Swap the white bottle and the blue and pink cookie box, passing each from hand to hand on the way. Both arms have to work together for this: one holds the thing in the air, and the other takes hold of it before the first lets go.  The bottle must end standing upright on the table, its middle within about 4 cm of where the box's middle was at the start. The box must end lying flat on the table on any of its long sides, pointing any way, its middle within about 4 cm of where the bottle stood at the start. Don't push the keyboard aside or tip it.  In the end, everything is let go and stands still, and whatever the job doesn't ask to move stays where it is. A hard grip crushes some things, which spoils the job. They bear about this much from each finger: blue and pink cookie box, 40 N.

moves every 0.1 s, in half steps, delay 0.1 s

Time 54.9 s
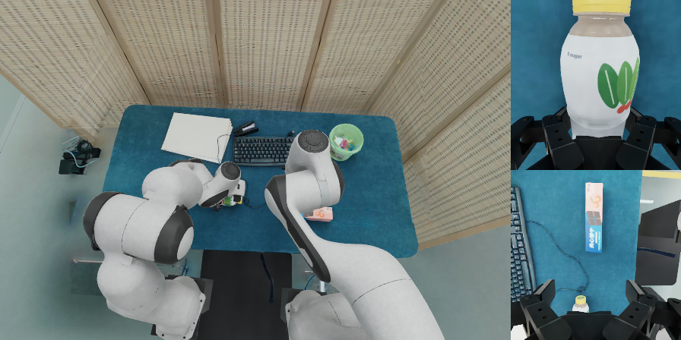C567 R540718323500600500496500400084e570632208 L467792337474597500495498400052e449639276

L501480498
L501464498
L501450498
L501438496
L504446493
L503460490
L502476486
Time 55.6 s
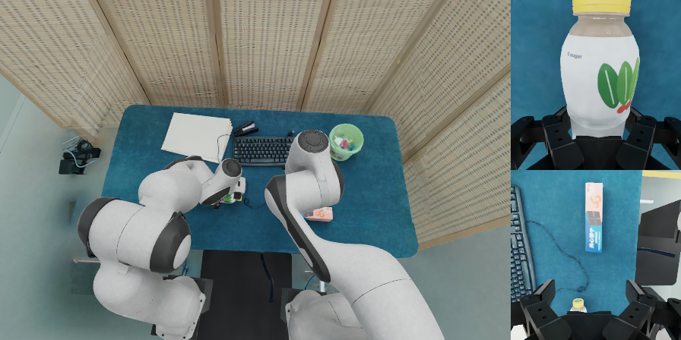C567 R540718323500600500496500400084e570632208 L467786338473596501496500400052e449637272

L501488482495504496490
L501492480495502496490
L501492482
L499490487
L497490495
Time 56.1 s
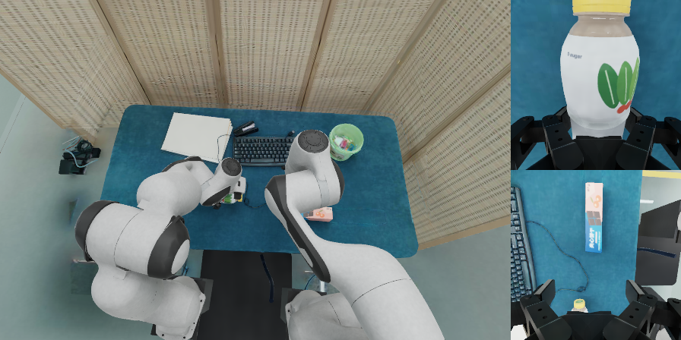C567 R540718323500600500496500400084e570632208 L467785337474596499496498400052e448636270

L496494499
L498498501
hold
L499504504
L499504504
